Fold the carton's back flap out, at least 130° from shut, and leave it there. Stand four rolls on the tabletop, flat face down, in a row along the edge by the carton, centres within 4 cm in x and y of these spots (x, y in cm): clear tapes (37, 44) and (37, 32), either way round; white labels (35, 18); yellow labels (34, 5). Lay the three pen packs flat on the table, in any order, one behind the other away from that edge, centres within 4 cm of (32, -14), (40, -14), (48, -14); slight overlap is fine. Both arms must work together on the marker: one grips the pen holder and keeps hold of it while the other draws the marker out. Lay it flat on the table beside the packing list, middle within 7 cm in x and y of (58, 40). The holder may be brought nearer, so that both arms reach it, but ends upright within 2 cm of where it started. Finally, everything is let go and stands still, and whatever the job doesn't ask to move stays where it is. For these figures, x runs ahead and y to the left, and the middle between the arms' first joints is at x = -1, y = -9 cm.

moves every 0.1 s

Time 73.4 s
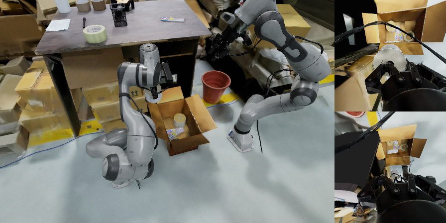C549 R556631458454589504513511401058e672644414 L477673433500598522522521405046e456672324

R480561490506494488500 L467440484510507499490
R480561490505494488500 L466440485509507500490
R479561491505495489500 L465439489509508500490
R477560492505495489500 L466438491510508500490
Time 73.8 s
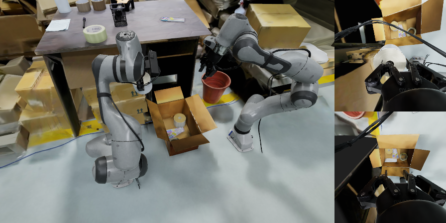C549 R547658454471595507524514404058e670643413 L462649427504594534511533406046e449667322

R477560494504495490500 L465438493511508500490
R477560494503495490500 L466438493511508501490
R477560495503496491500 L466438495510508502490
R476560495503496492500 L464437496510509502490
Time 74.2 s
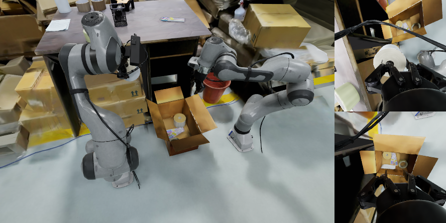C549 R538685450485598510533514407058e663640416 L447625424507588546499546411046e440659325

R476561496503496493500 L465437496510509501490
R476560497502497493500 L465437495511508501490
R475560497502497493500 L466437496511508501490
R474560498501497493500 L466436497511509501490
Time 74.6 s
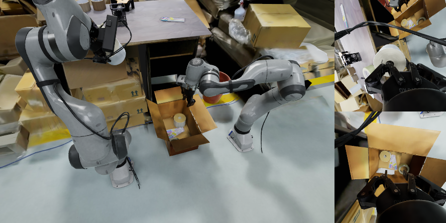C549 R528712448495599511540512409058e650636421 L432600422512581557487558420046e430649333

R476561498501497494500 L476445520508507501490
R477561498501497495500 L487454542507505501490
R481562496502497496500 L506473563504503500490
R485564496501497497500 L513485564
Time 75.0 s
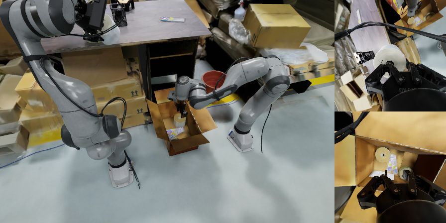C549 R521740447503599512545510411058e632634432 L429587441516578560481562424046e423639350

R489564498501497499500 L516499557499499501490
R492564499501497500500 L514504553497499502490
R494558500 L511509544495499502490
R495552502500499501500 L509511539495500501490
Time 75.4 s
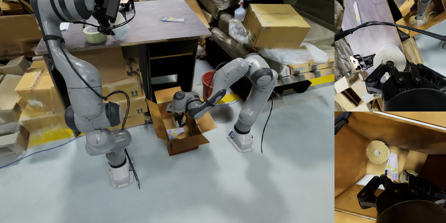C549 R519766446503599513549509413058e618637444 L435592462514583553479555419046e423635363

R496535505 L504508522
R498524504 L503505512
R498508502 L500499502
R498502500 L500498501
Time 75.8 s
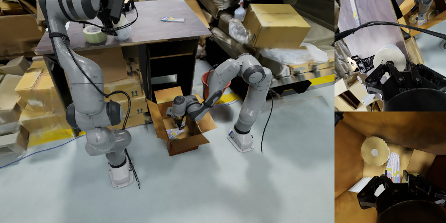C549 R518775447503599513549510413058e612640450 L436595466513584553479554419046e423635365

R498499500 L500498501
R498499500 L500498502
L500498502
L500498502
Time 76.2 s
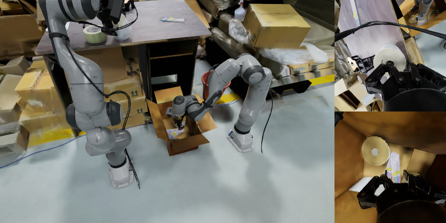C549 R518775447503599513549510413058e612640450 L436595466513584553479554419046e423635365

L500498502
L500498501
L500498501
L500498500
hold
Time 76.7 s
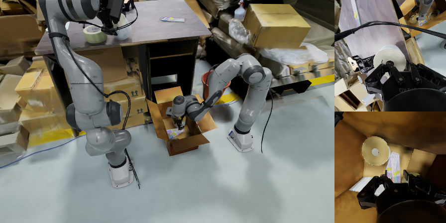C549 R518775447503599513549510413058e611640450 L436595467514584553479555419046e423635365

hold
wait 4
R497506497498496502500 L500500497500500500514
R494512493497493503500 L499499494499500500508
R495525494497495503500 L499500496499500500515
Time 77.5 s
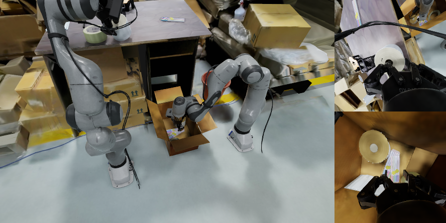C549 R516778445500599510554509416058e609641452 L436593466514583554479556419053e423635365

R497532498498497502500 L500503500499500500509
R498535500 L501506504498500500514
R499532500 L501505506499500500509
R498521500 L501504504499499501513
